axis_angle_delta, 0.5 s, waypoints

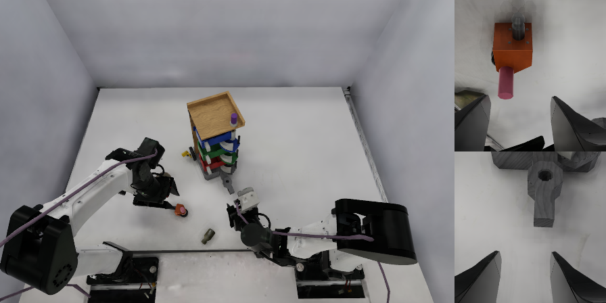R 184 -26 66, 88 41 -24, 42 -91 0, 36. L 189 167 81, 0 -15 -99, 98 -19 3, 44. Camera -109 9 852, 53 -2 -85, -2 -100 1

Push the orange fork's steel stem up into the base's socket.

right position: 0.5 -1.0 -0.1; rotation: 0.00 -0.40 -0.92 3.0; gripper: 3.6
left position: -0.3 0.1 -0.4; rotation: 0.08 0.94 0.34 1.4; gripper: 4.5
